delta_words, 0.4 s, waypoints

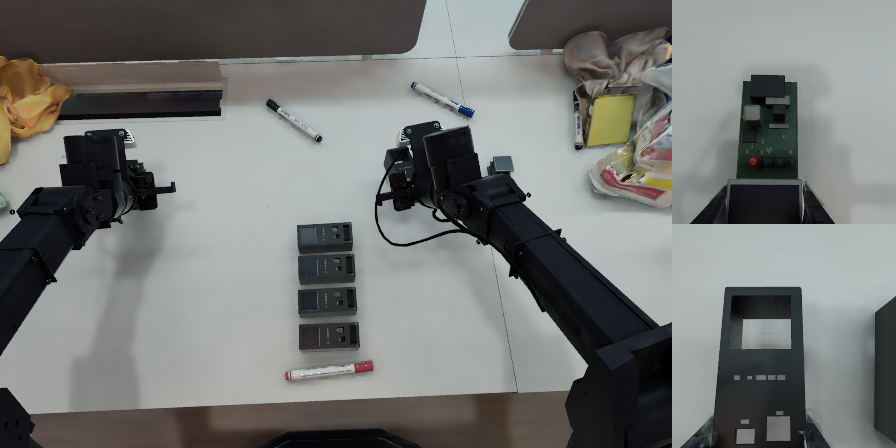R 134 680 352, -21 82 53, 96 8 27, 39. L -354 682 339, -22 82 53, 97 14 18, 34. Camera 756, 1 93 38, 100 -1 0

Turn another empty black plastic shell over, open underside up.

R right 41 up 23 near 83 tipnear 32 cw 15 tipleft 11 close 39 L right 27 up 21 near 68 tipnear 27 cw 19 tipleft 17 close 34
